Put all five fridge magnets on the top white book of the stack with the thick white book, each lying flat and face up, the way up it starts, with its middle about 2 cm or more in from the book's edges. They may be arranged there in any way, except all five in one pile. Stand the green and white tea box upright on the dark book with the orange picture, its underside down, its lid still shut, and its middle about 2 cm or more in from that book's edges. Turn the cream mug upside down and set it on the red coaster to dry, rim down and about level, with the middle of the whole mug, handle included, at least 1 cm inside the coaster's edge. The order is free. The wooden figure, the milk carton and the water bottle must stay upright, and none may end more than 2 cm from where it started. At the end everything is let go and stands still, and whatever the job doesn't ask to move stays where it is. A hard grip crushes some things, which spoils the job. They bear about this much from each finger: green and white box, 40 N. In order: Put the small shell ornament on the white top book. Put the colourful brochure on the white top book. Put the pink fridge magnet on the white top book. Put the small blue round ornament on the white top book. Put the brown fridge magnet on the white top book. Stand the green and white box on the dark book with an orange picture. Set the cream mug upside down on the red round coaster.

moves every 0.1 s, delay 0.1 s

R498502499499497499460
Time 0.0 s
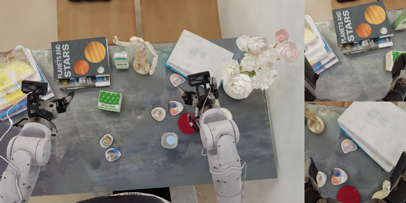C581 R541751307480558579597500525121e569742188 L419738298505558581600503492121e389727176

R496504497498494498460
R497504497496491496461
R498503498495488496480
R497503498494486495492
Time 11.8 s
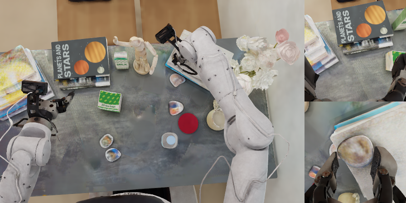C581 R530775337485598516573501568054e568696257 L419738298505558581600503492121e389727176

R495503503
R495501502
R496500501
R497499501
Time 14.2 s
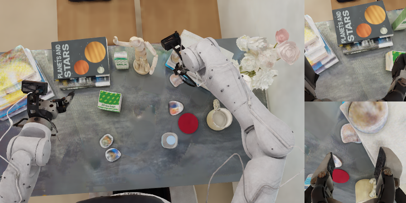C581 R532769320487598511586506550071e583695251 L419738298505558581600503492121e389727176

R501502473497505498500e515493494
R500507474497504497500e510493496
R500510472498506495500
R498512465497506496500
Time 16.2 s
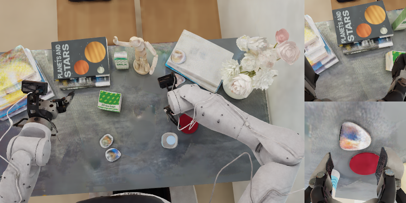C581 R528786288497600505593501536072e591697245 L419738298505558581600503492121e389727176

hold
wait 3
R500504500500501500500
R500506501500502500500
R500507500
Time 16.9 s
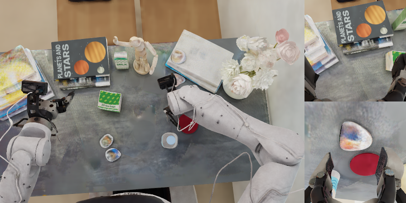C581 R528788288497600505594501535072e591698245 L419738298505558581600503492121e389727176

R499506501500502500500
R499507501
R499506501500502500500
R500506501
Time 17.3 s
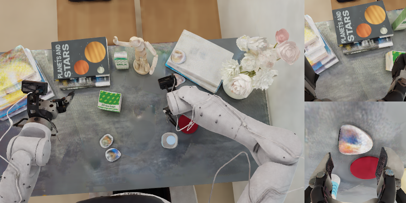C581 R528791288497600505594501533072e590700245 L419738298505558581600503492121e389727176

R499506502499502500500
R499506501
R499506501
R500507501500501500500
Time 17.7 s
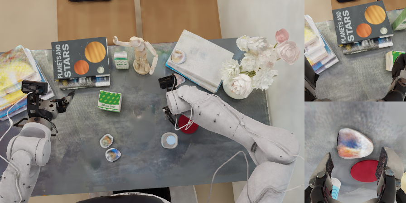C581 R528793288498600505595501531072e589701245 L419738298505558581600503492121e389727176

R499506501
R499505500
R499504500
R500504500
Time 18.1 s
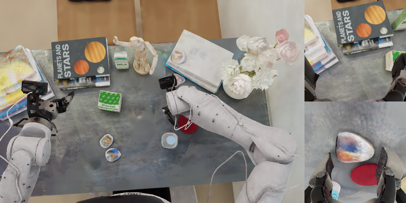C581 R528795288498600505595500530072e588702245 L419738298505558581600503492121e389727176

R499503501
R499502501
hold
R499501500
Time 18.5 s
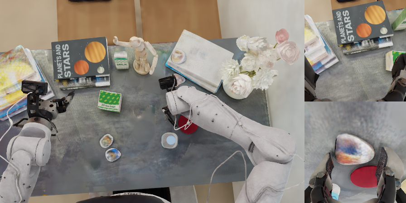C581 R528796288498600505595500530072e588702245 L419738298505558581600503492121e389727176

R500500500
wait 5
R500499500500500500495
R500500500500500500495
R500500500500500500490
R501500500500500500490
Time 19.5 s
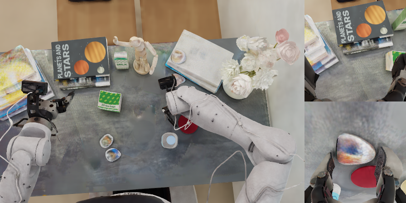C581 R528796288497600505595501530066e588702245 L419738298505558581600503492121e389727176

R501500500500500500490
R501500501500500499490
R501500501500500499490
R502501501500500499495
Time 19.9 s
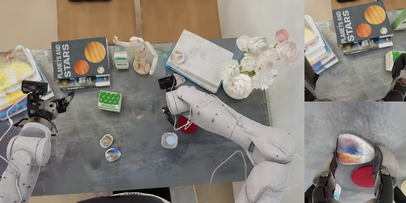C581 R528796288497600504595501531059e588702245 L419738298505558581600503492121e389727176

R502501501501500500495
R502500501501500500495
R501500500500500499505
hold
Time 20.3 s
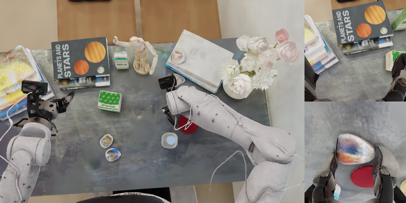C581 R528796288497600505595501531059e588702245 L419738298505558581600503492121e389727176

hold
hold
hold
R502491503
R503482507
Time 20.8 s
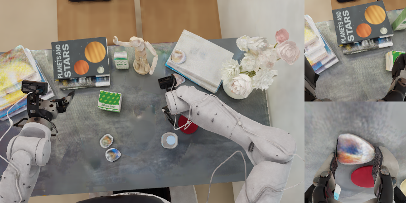C581 R528796288498600504595500531059e588702246 L419738298505558581600503492121e389727176

R504470519
R506463528
R510458539
R513457544
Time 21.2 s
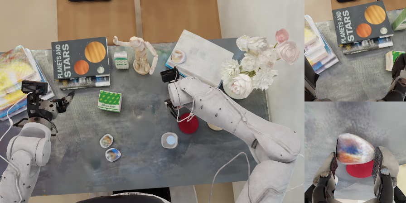C581 R532784297499600503595500531059e588696248 L419738298505558581600503492121e389727176

R512464542
R509472537
R509478532501500502500
R506483523
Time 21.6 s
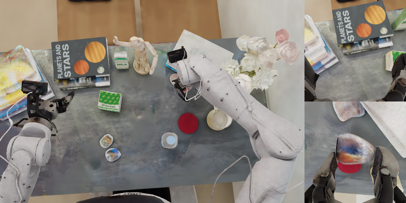C581 R537774310499600504595500531059e586691251 L419738298505558581600503492121e389727176

R509489524
R512493529e487490510
R514492532e485489511
R510493524
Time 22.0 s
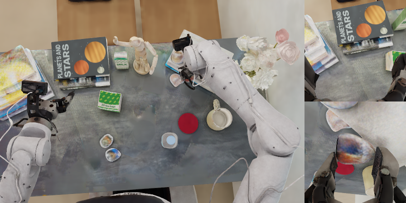C581 R542770321497600504595501531059e582688254 L419738298505558581600503492121e389727176

R507500518
R507505515
R507506514
R505506511
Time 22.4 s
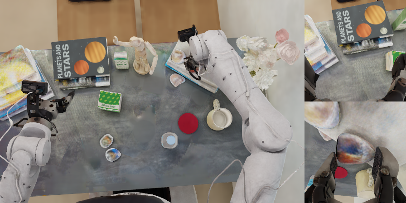C581 R546771328498600505595501531059e577687257 L419738298505558581600503492121e389727176

R503505509
R501502504e497496502
R499503502e498495502
R500503504
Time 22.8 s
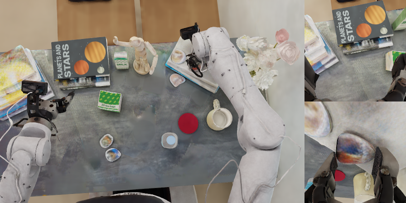C581 R548773330498600504595501530059e574688258 L419738298505558581600503492121e389727176

R499504505
R499505504
R499507502
R498505501
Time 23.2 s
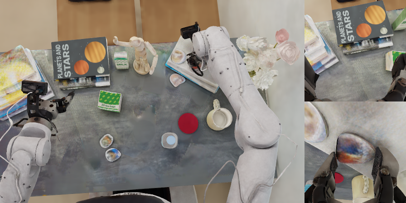C581 R549775331498600505595500530059e572688258 L419738298505558581600503492121e389727176

R497502500
R497500500
R497500500
R497500500
R497500500
R498499500
hold
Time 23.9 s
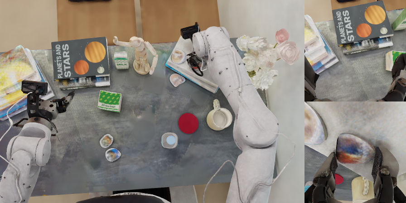C581 R548776331498600505595501531059e571689259 L419738298505558581600503492121e389727176

hold
hold
hold
R500500501501500500514
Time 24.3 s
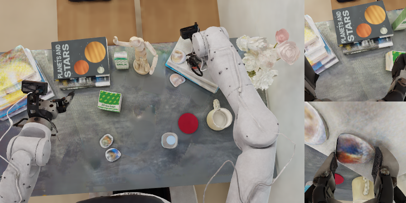C581 R548776331497600505595501531059e571689259 L419738298505558581600503492121e389727176

R500500501501500500512
R501500500500500500509
hold
hold
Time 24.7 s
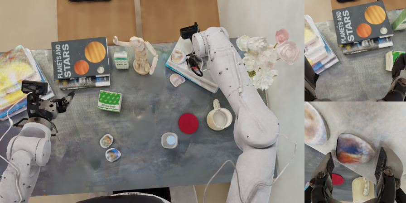C581 R548776332497600505595501531070e572689258 L419738298505558581600503492121e389727176

hold
hold
R500495500500497500500
R500490500500494499500
R501485501501490498500
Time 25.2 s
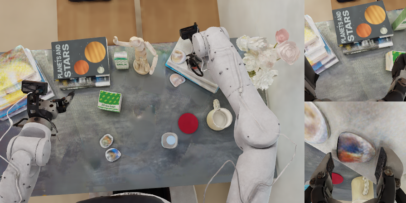C581 R548775331497600505594501534070e572688258 L419738298505558581600503492121e389727176

R502484500501487498500
R503483498501484498500
R504481497501482497500
R503482496502481496500
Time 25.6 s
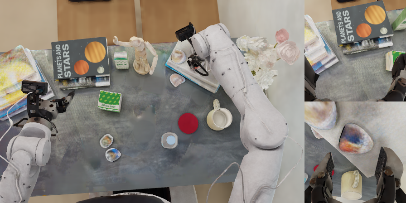C581 R548768330499600505584498555070e576684258 L419738298505558581600503492121e389727176

R502483496502481497500
R502485494501481497500
R503486494501481497500e511483497
R502488493502481496505e511482496
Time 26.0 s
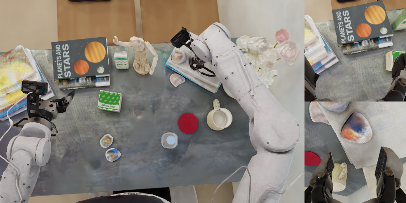C581 R549762328501600507565494576070e581679256 L419738298505558581600503492121e389727176

R502488493502481496505
R501490492502481497500
R500492492502481497500
R500494491502481496500
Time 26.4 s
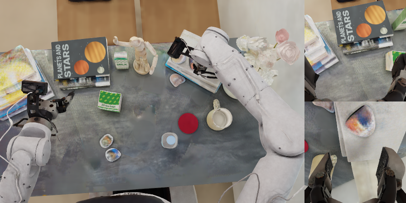C581 R549759325503599510545490589075e585674255 L419738298505558581600503492121e389727176

R498495491501481496500
R498497490501482497500
R498498491502482497500
R498500490502481496500
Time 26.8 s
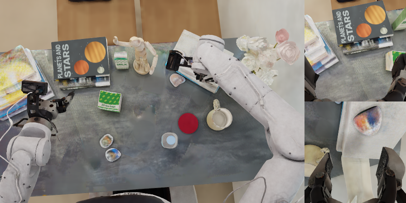C581 R548757320505599514516485598075e589672252 L419738298505558581600503492121e389727176

R497501490501481496500
R496502490501481496500
R496503490502482496500
R495505490501482496500
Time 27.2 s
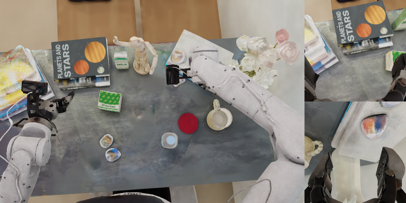C581 R547758317507598518488483598075e592672250 L419738298505558581600503492121e389727176

R495506490501481496500
R495507491501481496500
R494508490501481496500
R493510490501482495500
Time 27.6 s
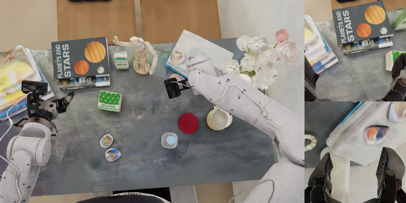C581 R545759314508597522464482591075e593672249 L419738298505558581600503492121e389727176

R493512490500482495500e498494502
R492513491500481495500e495491503
R493511493501481495500
R492511494501481495500
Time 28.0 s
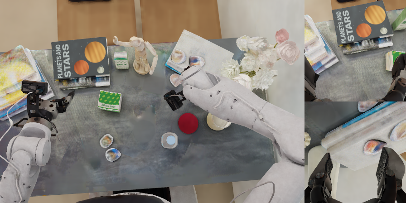C581 R542764311508596527437484576075e592671250 L419738298505558581600503492121e389727176

R491513494500482495500
R490516494499482495500e487490509
R490516495500481495500e483485511
R493513500501481493500
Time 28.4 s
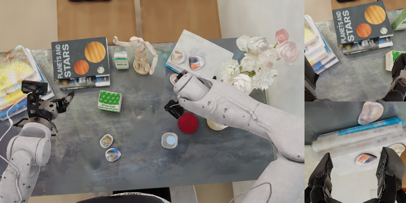C581 R538770309507595529418489556075e589669252 L419738298505558581600503492121e389727176

R492514501501482494500
R490516503500482495500
R490519503500482494500e473489513
R491521505500482494500e469490514
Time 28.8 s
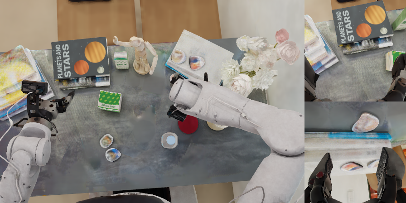C581 R534775310506595532407494536075e583667255 L419738298505558581600503492121e389727176

R494518507500484494500
R498512507501490496500
R498512504500494498500
R499513502499496499500e487502505
